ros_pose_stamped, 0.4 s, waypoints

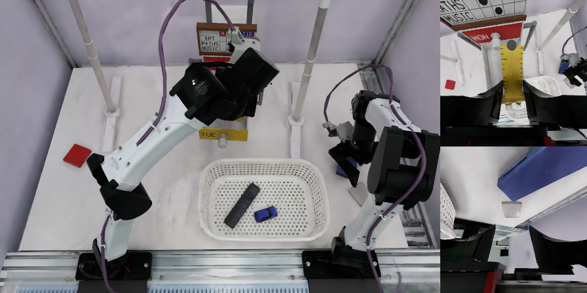R 236 -400 79, -20 -11 -97, 48 -88 0, 80. L 310 -27 343, 78 -12 -61, -19 -98 -4, 43. Camera -175 0 944, 51 2 -86, 0 -100 -2
right_pose: {position: {x: 0.2356, y: -0.3997, z: 0.0789}, orientation: {x: 0.963, y: 0.245, z: -0.112, w: 0.030}}
right_gripper: {position: 0.0800}
left_pose: {position: {x: 0.3098, y: -0.0267, z: 0.3435}, orientation: {x: 0.892, y: -0.093, z: 0.442, w: 0.022}}
left_gripper: {position: 0.0433}

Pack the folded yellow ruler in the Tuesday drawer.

right_pose: {position: {x: 0.2354, y: -0.3998, z: 0.0790}, orientation: {x: 0.962, y: 0.245, z: -0.113, w: 0.030}}
right_gripper: {position: 0.0808}
left_pose: {position: {x: 0.3098, y: -0.0200, z: 0.3247}, orientation: {x: 0.907, y: -0.097, z: 0.410, w: 0.019}}
left_gripper: {position: 0.0000}
